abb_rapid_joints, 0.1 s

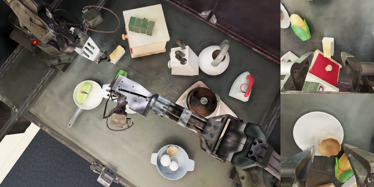R joints 4 53 -43 0 80 -110, -41 103 34, 0 0 -100, -42 91 0, 55. L joints -13 -32 65 37 49 -117, 42 264 91, 35 -32 -88, 18 94 -27, 62. Camera -101 1 726, 14 9 -99, 53 -84 0
T_ROB_R: MoveAbsJ [4.0,52.8,-42.9,0.4,79.6,-110.5], vmax, fine, tool0;
T_ROB_R: g_MoveTo 54.9;
T_ROB_L: MoveAbsJ [-13.3,-32.0,65.5,36.6,49.1,-117.3], vmax, fine, tool0;
T_ROB_L: g_MoveTo 62.4;

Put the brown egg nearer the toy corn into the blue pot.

T_ROB_R: MoveAbsJ [4.2,53.5,-42.1,0.4,77.9,-110.4], vmax, fine, tool0;
T_ROB_R: g_MoveTo 56.0;
